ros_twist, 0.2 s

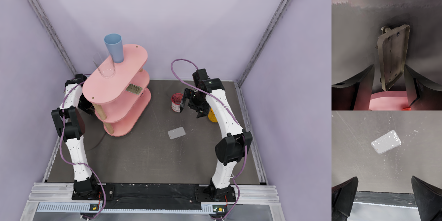R 358 -173 207, 23 18 -96, -21 -95 -23, 88. L 463 409 35, 6 18 -98, 89 -45 -2, 46. Camera -108 -36 973, 53 -1 -85, 1 -100 2

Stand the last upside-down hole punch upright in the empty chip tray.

right_twist: {linear: {x: 0.000, y: 0.000, z: 0.000}, angular: {x: 0.00, y: 0.00, z: 0.00}}
right_gripper: {position: 0.088}
left_twist: {linear: {x: 0.000, y: 0.000, z: 0.000}, angular: {x: 0.00, y: 0.00, z: 0.00}}
left_gripper: {position: 0.046}
